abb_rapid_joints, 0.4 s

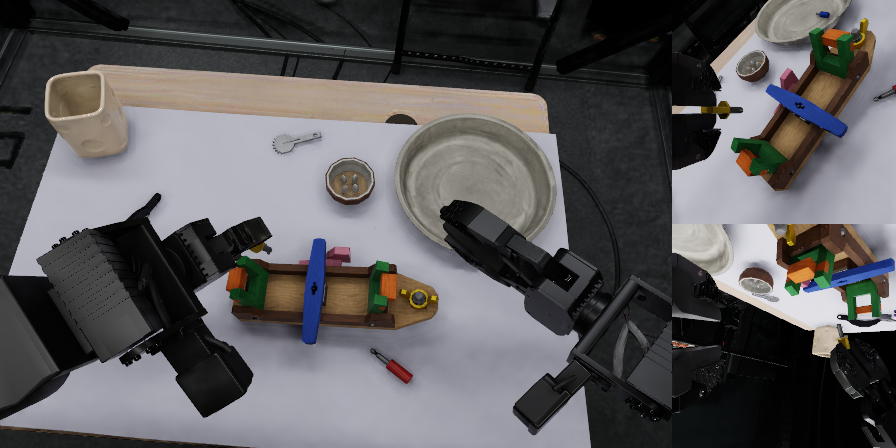R joints -101 -82 133 -139 31 14 -10, 415 -92 203, 62 75 -24, 5 27 96, 26. L joints -68 75 -82 -151 -39 24 -65, 390 144 170, 53 -23 -81, -41 77 -49, 7. Camera 155 21 759, 41 3 -91, 7 -100 0
T_ROB_R: MoveAbsJ [-101.5,-81.6,133.3,-138.7,31.3,13.8,-10.1], vmax, fine, tool0;
T_ROB_R: g_MoveTo 26.0;
T_ROB_L: MoveAbsJ [-67.7,74.7,-82.1,-150.7,-38.8,24.4,-65.3], vmax, fine, tool0;
T_ROB_L: g_MoveTo 6.8;

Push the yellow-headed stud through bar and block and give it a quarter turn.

T_ROB_R: g_MoveTo 25.4;
T_ROB_L: MoveAbsJ [-70.3,68.6,-84.2,-148.8,-43.8,16.4,-72.5], vmax, fine, tool0;
T_ROB_L: g_MoveTo 0.0;
